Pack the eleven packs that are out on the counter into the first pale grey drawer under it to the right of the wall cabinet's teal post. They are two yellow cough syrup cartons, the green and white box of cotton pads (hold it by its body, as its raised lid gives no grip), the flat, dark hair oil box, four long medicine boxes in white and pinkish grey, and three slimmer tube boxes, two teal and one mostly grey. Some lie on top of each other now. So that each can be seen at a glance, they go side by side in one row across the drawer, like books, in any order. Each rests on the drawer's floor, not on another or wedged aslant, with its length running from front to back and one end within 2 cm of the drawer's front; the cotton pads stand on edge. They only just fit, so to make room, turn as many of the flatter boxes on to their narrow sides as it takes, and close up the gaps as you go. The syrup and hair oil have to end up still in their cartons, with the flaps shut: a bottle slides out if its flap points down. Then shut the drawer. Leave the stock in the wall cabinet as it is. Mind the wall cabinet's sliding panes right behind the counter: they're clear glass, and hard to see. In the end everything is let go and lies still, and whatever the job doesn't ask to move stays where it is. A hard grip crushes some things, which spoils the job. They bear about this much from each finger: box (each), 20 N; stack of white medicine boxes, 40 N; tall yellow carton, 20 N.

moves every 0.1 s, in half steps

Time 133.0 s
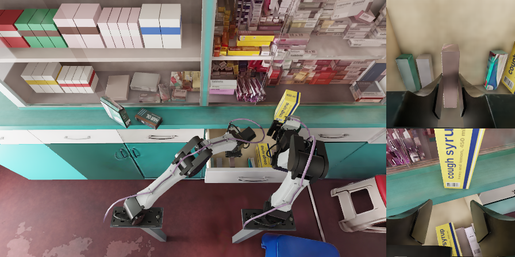C558 R603727397526516595596501473068 L549772380504594535600496499024

R530470538519510488500 L467518493501494514500
R526478536515508490500 L467518493501494514500
R525480531512508493500 L467518493501494514500
R522484528511508494500 L468518495501494514500
R523486525509508493500 L472514494500494513500
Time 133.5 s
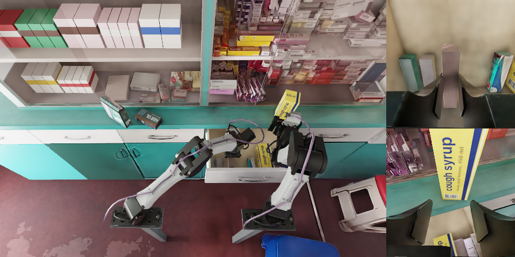C558 R605725402528511596596500472068 L547773380502593536600498500024

R521492524508508494500 L481510495499496508500
R520496522508506494500 L485508494499498506500
R519494518508506494500 L491504495
R517492512508506494500 L498500497
R515490509508506494500 L504494502
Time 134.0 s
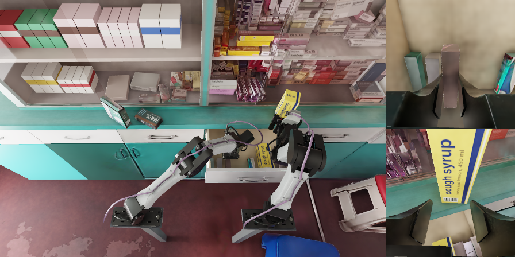C558 R606726404528510595596500472068 L544775378496593535600503501024

R515488509509506495500 L505492503
R515488509509506495500 L505492503
R515488509509506495500 L505494503
R515490506506506495500 L505494503
R511492504505504496500 L505494503
R508492501 L505494503
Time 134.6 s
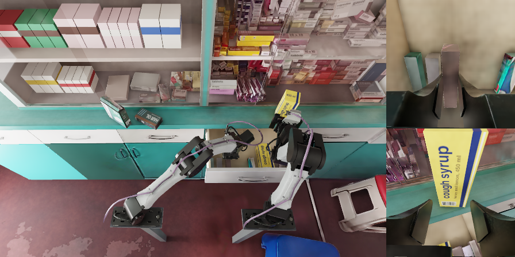C558 R608724406530506595595499470068 L544775378496593535600503501024

R506498501 L505494503
L505494503
R500504500 L505494503
L505494503
L505494503
L505494503
L505494503
L505494503
L505494503
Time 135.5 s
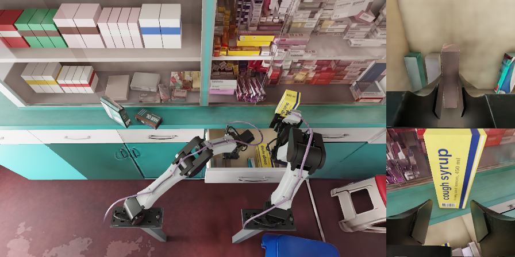C558 R608724406530505595595498470068 L544775379497593535600503501024

L504494502
L504496502
hold
hold
hold
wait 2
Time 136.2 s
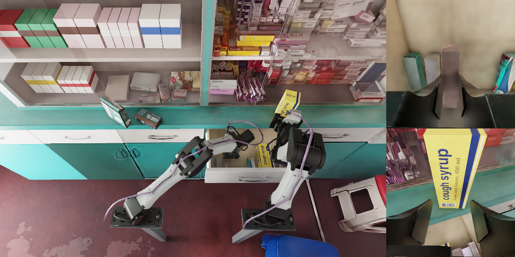C558 R608724406530505595595498470068 L545774379497593536600502501024

R502502503498500501518
R505502509500500500518
R507504509500500500512
R509508511
R510510510
